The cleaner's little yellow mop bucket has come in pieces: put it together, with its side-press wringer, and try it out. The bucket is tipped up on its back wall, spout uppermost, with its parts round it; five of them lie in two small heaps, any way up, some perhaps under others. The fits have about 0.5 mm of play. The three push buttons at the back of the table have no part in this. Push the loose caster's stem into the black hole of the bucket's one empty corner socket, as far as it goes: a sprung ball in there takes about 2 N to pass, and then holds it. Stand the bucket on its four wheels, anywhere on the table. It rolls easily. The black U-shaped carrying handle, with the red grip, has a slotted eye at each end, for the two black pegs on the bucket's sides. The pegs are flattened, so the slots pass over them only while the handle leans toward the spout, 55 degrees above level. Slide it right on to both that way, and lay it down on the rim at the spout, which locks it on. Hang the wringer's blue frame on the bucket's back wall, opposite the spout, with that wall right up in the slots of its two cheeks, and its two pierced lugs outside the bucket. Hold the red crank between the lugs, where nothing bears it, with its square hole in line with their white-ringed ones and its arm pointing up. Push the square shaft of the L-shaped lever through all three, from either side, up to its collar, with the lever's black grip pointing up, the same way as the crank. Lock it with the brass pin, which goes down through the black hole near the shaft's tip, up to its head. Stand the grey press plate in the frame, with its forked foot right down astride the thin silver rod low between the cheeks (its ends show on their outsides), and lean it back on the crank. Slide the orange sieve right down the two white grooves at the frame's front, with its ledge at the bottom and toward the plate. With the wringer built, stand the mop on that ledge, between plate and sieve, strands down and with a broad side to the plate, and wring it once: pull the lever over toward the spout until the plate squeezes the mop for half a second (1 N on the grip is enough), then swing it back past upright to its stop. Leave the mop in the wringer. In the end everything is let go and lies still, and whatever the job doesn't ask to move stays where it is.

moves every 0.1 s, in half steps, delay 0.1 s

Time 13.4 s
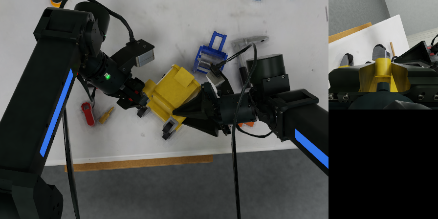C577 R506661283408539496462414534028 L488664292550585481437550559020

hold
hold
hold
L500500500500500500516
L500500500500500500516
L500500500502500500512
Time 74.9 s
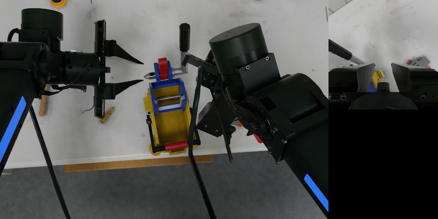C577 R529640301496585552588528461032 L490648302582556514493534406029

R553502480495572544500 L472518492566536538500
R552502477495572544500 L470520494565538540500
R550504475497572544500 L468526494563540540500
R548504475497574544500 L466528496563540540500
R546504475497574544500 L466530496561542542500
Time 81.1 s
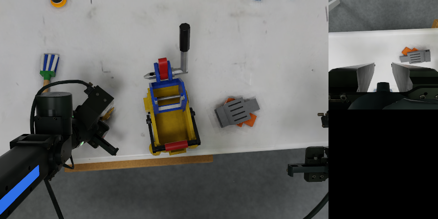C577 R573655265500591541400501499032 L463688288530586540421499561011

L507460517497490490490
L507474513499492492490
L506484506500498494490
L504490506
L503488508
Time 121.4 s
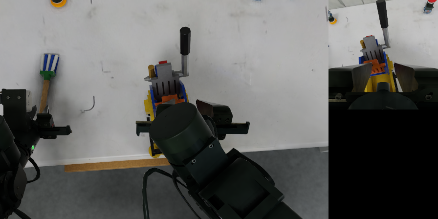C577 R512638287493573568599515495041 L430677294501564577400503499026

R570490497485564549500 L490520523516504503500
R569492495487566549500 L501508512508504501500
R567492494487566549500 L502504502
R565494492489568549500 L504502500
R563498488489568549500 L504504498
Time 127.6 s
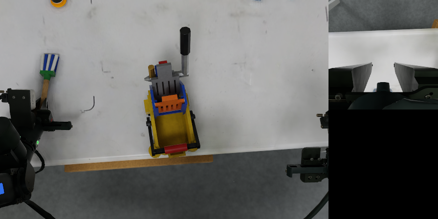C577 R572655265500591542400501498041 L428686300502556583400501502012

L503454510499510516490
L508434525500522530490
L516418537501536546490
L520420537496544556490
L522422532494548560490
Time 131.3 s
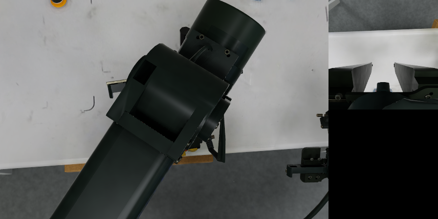C577 R572655265500591542400501498041 L503616293493588547599500515012

hold
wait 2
L500504500
L498510500498500498490
L498514498
L498512498
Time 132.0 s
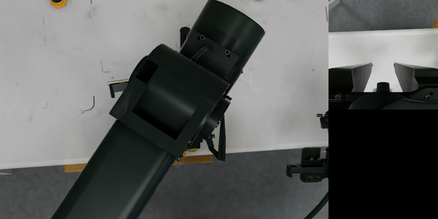C577 R572655265500591542400501498041 L503618294493588546599500515012

L500506498
L502508496502500498490
L500508496
L502506496
L502506496504500498490
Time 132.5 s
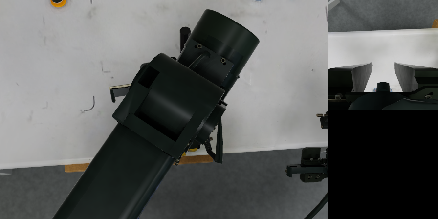C577 R572655265500591542400501498041 L503622293493588546599500516012

L502508496
L502506498
L500508498
L500508496
L500506496
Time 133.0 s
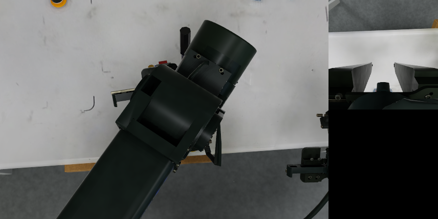C577 R572655265500591542400501498041 L503625293493588547599500516012

L502506496
L502508494504500498490
L500508494
L502506496
L502508496
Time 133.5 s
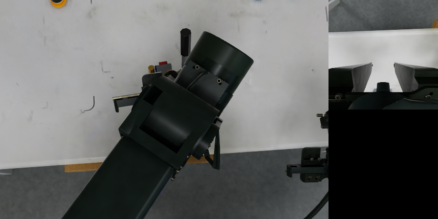C577 R572655265500591542400501498041 L503628292493587549599499516012

L500508496
L500508496
L502508496502502500490
L502508496
L502502496
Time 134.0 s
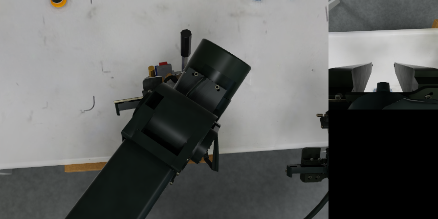C577 R572655265500591542400501498041 L503630292493587549599499516012

hold
hold
hold
R491494509500496502490 L500502498500500498515
R485490519502492504490 L500502498500500498515
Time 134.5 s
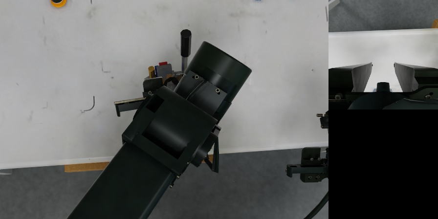C577 R572655266500591542400501498039 L503630292493586550599499516013

R467478540503484508494 L500500498500500500512
R450470557505478512500
R427456579507468517500 L501492488
R412452588507464518500 L504488476500498498500
R400450587509460519500 L490486469499482488500
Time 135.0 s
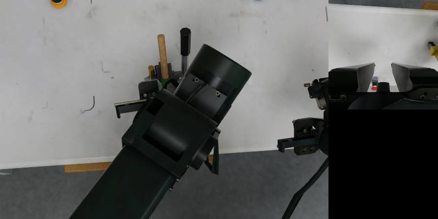C577 R562646281486588546402493483031 L503630290493586550599499516026

R396452581511458519500 L472488470499466480500
R391454577511456521500 L451492479500448470500
R387456573511456521500 L441496488499436462500
R377460564511454521500 L438498494499430458500
R374462558511454521500 L440498492501430458500
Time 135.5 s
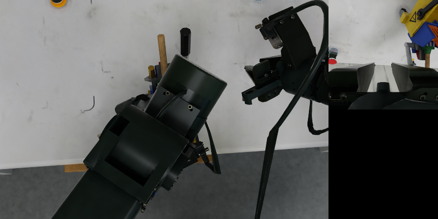C577 R536633302458578546415483450031 L494627285493587548586480548026

R385474542509460519500 L443500490501430458500
R400486531507466515500 L444500492503428458500
R433504518501478508500 L446504492503428458500
R457516509500488504500 L447508490503428458500
R482518503498496502500 L449514489503428458500
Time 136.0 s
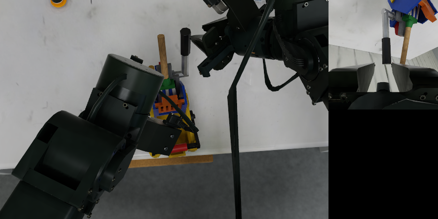C577 R513628312438569539433479429031 L478628283493589545531459586026

R490512501 L451516489503428456500
R496506500 L455520489503428456500
R496508500 L455522487505428458500
R496508500 L457528485505428458500
R496508500 L457530485505426458500
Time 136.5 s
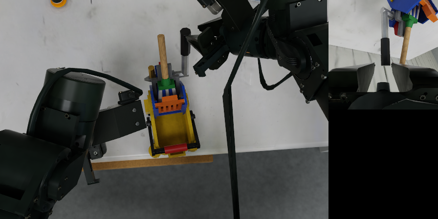C577 R513628313438568539433479429031 L466633279495590543474457586026

R496506498 L459534483505426458500
R496502500 L459538481507426460500
R498502500 L461540477507428460500
L461540477507428460500
L466540476507426458500
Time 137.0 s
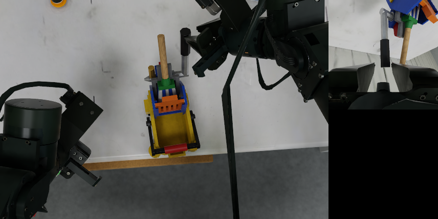C577 R512629313438568538433479429031 L454644271496591542420472553026

L466542474507426460500
L472534476506436464500
L477528480506444470500
L487516491507460478500
L490508499507474486500
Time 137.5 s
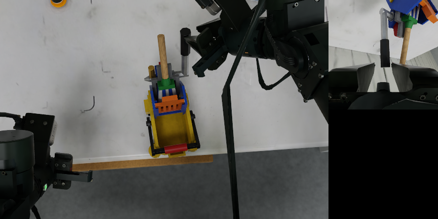C577 R512629313437568538433479429031 L447654263498591541400495506026

L494498506506486494500
L496496506504494498500
L498496506
L498496506
L498496506
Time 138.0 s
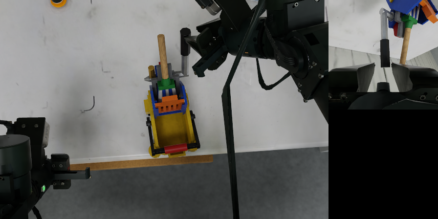C577 R512629313437568538433479429031 L447655262498591542400499498026

L498496506
L498496504
L498498502
hold
hold
hold
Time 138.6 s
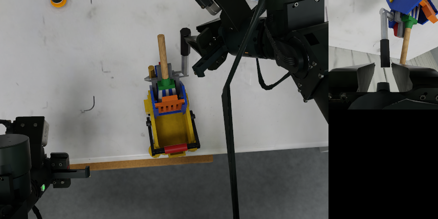C577 R512629313437568538433478429031 L447655263498590543400499498026

hold
R494506502
R488512503
R486514503502498500500
R492510503
R496506506
R493508508
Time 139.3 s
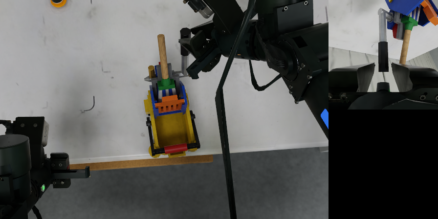C577 R510631313437568537435479427031 L447655263498590543400499498026

R489510507
R489508509
R495502508
R502498506
R504496506
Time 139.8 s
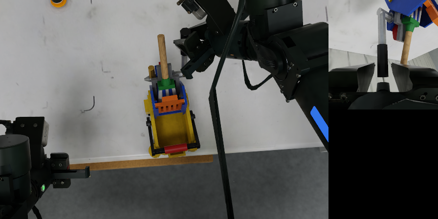C577 R508634314436568537435478427031 L447655263498590543400499498026

R504496504
R504496504
R502498504
hold
hold
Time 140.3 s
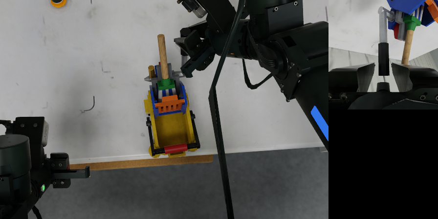C577 R508633314437568538435479427031 L447655263498590543400499498026

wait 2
R503498484514500501490
R506492470530500502490
R504480468542500503495
R500472474548498503500
R500478474548498503500
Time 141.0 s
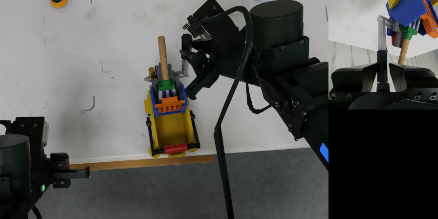C577 R510634308437561548434490426022 L447655263498590543400499498026

R502482472548498503500
R502484470546500503500
R502486468546500503500
R502490470546500503500
R502492470548500503500
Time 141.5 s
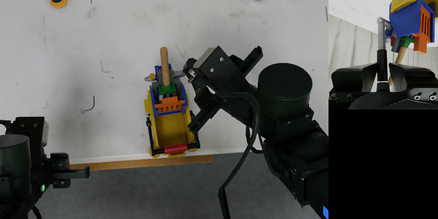C577 R511635300436542565434514426022 L447655263498590543400499498026

R502492472544502503500
R501488478540502503500
R503488484534502502500
R503490490522502501500
R503492492518502501500
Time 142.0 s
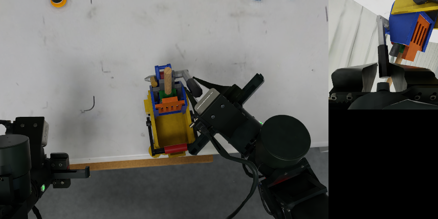C577 R511636294436522574434532433022 L447655263498590543400499498026

R503496490518502501500
R505502488518502501500
R503500488518502501500
R503500488518502501500
R503498490514502501500
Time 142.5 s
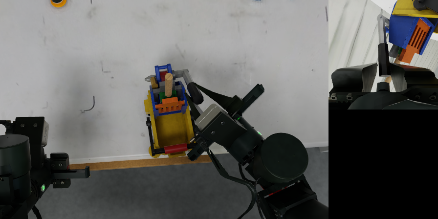C577 R512637291436512576433539437022 L447655263498590543400499498026

R502494494508502501500
R502494498
R502496498
R502496498
R502496498
R502496498
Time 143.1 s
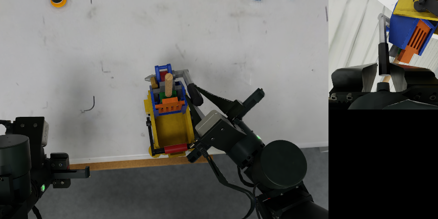C577 R512637291437509577432542439022 L447655263498590543400499498026

R502496498
hold
hold
R500502498506500502491
R500504496512500503491
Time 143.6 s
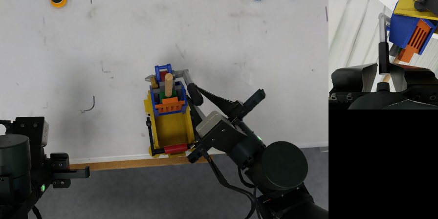C577 R512637290437508577432542440020 L447655263498590543400499498026

R500506496514500501495
R502506498512500501495
R502508498508500501495
R502508498506500500505
R502508500
